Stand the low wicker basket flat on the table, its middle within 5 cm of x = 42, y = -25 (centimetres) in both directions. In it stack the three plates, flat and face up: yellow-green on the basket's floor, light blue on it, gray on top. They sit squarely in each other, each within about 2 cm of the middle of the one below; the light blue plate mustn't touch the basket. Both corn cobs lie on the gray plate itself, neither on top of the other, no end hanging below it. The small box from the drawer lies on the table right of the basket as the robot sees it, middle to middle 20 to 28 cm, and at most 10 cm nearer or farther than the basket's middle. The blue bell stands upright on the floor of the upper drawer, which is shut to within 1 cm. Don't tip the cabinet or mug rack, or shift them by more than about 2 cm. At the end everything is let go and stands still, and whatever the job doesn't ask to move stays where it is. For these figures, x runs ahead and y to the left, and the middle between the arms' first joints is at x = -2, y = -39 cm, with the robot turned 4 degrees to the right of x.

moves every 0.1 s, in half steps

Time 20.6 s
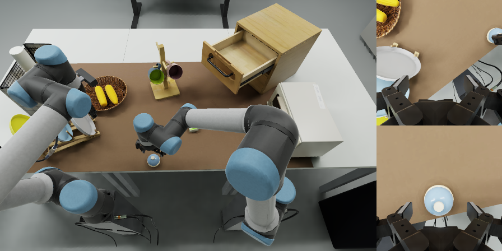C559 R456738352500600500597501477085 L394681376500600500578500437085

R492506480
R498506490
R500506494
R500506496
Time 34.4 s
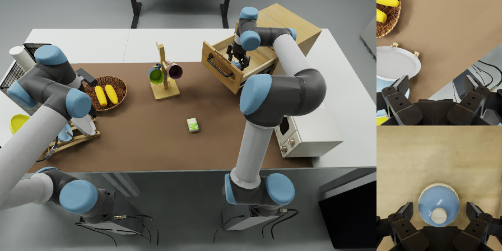C559 R565699466500600499559499419083 L394681376500600500578500437085

R500452502
R500446502
R500442502
R500440502
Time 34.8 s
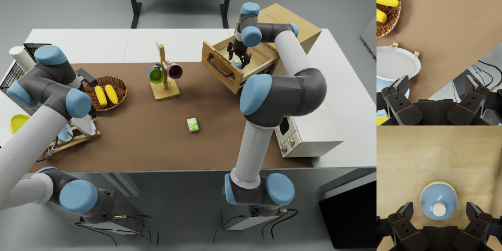C559 R565694466500600498559499419083 L394681376500600500578500437085

R500446502
R500444502
R500444502
R500442502
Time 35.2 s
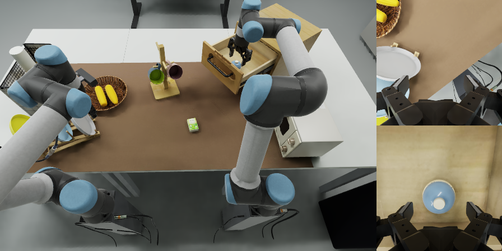C559 R565689466500600498559499419083 L394681376500600500578500437085

R500440502
R500438500
R500438500
R500436500
